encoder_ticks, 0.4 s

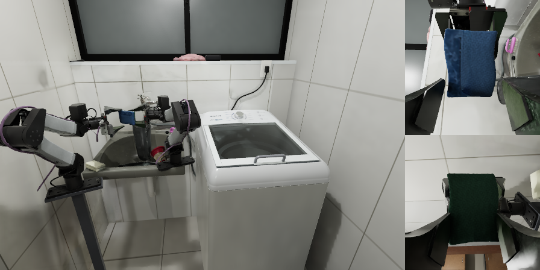R joints 1 41 17 20 -67 89, 173 -56 240, 37 93 -2, -4 -1 -100, 64. L joints -25 48 17 30 62 89, 185 -5 237, 4 -100 -1, -3 1 -100, 87. Camera -873 43 535, 83 -41 -38, -45 -90 0
2064,2514,2245,2280,1283,3057,64,1761,2592,2245,2385,2758,3065,87

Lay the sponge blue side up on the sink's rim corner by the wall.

2064,2515,2247,2275,1279,3053,24,1690,2589,2253,2372,2634,3071,87
